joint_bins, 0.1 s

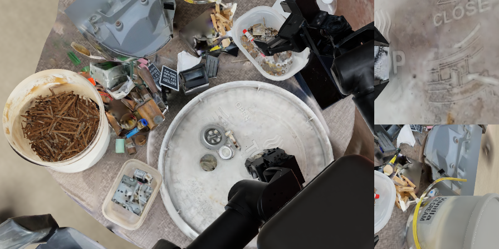R joints 12 -11 -15 -115 7 48 36, 449 -340 167, 76 21 -62, 26 -97 -1, 107. L joints -24 2 -89 -80 -93 -11 -72, 222 -148 26, 36 -10 -93, 21 98 -2, 41. Camera 187 114 1202, 18 -15 -97, -64 -77 0

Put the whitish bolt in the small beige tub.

128 128 128 128 128 128 128 255 123 135 129 117 136 117 124 62
